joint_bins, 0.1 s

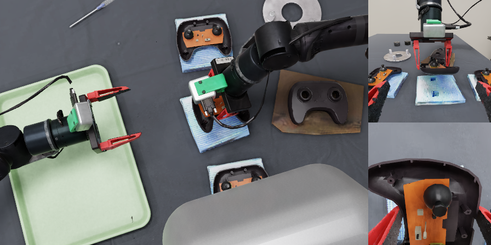R joints 23 147 -69 -13 -62 -12, 398 -74 84, -1 42 -91, 100 1 0, 69. L joints -8 136 -91 -89 47 123, 409 104 143, -2 -100 0, -100 2 0, 87. Camera 174 68 1002, 21 -7 -98, -31 -95 0

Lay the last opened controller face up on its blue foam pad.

126 139 122 124 108 133 71 128 128 128 128 128 128 230
